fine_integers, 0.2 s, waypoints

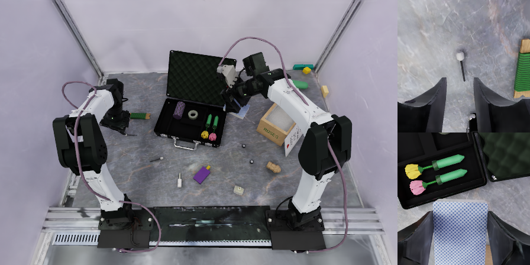R 415 -88 169, 34 57 -75, 86 -51 1, 63. L 362 366 63, 5 33 -94, 99 -14 0, 32. Camera -112 15 859, 49 3 -87, 1 -100 -3
41500,-8804,16934,-23030,-13141,-8807,6343,36226,36595,6313,-21877,-18958,-3854,3173

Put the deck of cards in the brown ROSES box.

41736,-12205,16293,-22953,-13082,-8844,2272,36400,37576,6128,-20751,-19869,-3463,3178
